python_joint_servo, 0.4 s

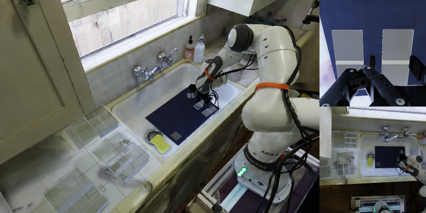R joints -42 60 8 -104 -22 163 76, 494 -312 -141, 0 0 -100, 100 -6 0, 56. Camera -49 565 868, 51 -46 -73, -67 -74 0
arm.servo_j([-0.729, 1.043, 0.132, -1.808, -0.389, 2.845, 1.332])
arm.gripper.move(0.056)

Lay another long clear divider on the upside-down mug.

arm.servo_j([-0.710, 1.115, 0.112, -1.737, -0.396, 2.876, 1.340])
